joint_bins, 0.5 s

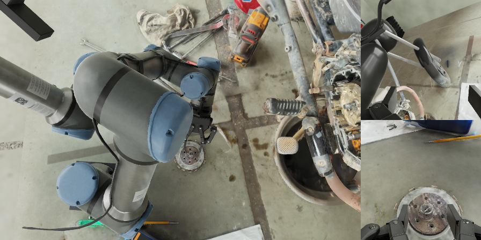R joints -27 -118 -119 -84 74 166, 311 -7 75, -10 -79 -61, -99 12 1, 50. L joints -106 -53 -66 -83 72 40, 141 -100 950, 76 -54 -36, -65 -57 -51, 88. Camera 280 -185 1193, -2 24 -97, 100 7 0

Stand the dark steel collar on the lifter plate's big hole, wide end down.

130 134 135 114 129 129 146 128 128 128 128 128 128 255
